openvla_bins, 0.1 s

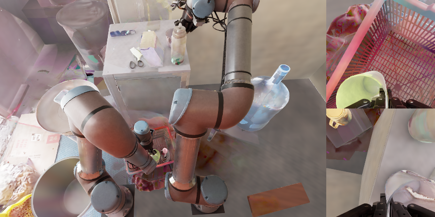R 101 -378 889, -19 37 91, -94 19 -28, 6. L -84 286 1127, 9 62 78, -70 -51 49, 6. Camera 1202, -2 -55 -83

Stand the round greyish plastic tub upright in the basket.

128 128 128 127 128 128 0 128 128 128 128 128 128 6
